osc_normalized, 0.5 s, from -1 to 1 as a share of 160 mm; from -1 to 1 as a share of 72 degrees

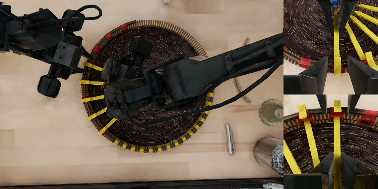R -78 56 42, 22 58 -79, 93 -36 0, 8. L -55 117 63, -24 -61 -76, -93 36 0, 25. Camera -127 -4 701, 0 -1 -100, -2 -100 1

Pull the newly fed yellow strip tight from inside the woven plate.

[-0.006, -0.009, 0.054, 0.006, 0.000, 0.001, 0.44, 0.086, 0.145, 0.128, -0.002, 0.000, 0.001, 0.36]
